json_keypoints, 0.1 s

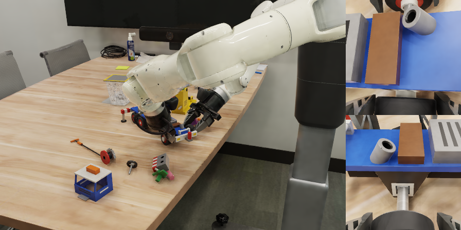R 381 9 25, 44 69 -58, 84 -55 -2, 46. L 437 93 29, -8 -50 -86, -82 52 -23, 46. Camera 47 1043 529, 33 -86 -38, -93 -36 -1
{"right": {"points": [328.2, -74.3, 94.4, 353.4, 26.5, 25.8, 408.3, -9.3, 24.7]}, "left": {"points": [447.5, 153.5, 132.2, 410.1, 110.5, 21.5, 464.6, 75.8, 36.5]}}

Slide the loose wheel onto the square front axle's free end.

{"right": {"points": [333.5, -66.9, 93.6, 364.1, 30.8, 25.5, 409.0, 1.7, 24.9]}, "left": {"points": [443.5, 147.8, 131.1, 409.2, 100.6, 22.9, 453.0, 71.8, 34.9]}}
